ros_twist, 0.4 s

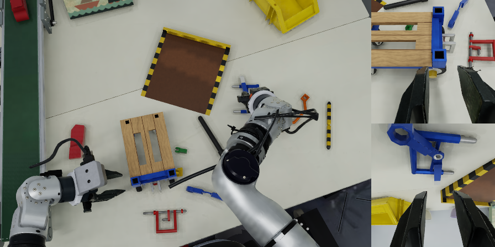R 393 -235 61, 60 -7 -80, 16 99 3, 27. L 285 113 97, -5 -81 -58, -100 6 0, 29. Camera 78 37 947, 32 -11 -94, -33 -94 0

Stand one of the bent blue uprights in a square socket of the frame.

right_twist: {linear: {x: 0.016, y: -0.003, z: -0.028}, angular: {x: 0.00, y: -0.01, z: 0.00}}
right_gripper: {position: 0.026}
left_twist: {linear: {x: 0.001, y: 0.000, z: 0.001}, angular: {x: 0.00, y: 0.00, z: 0.00}}
left_gripper: {position: 0.030}
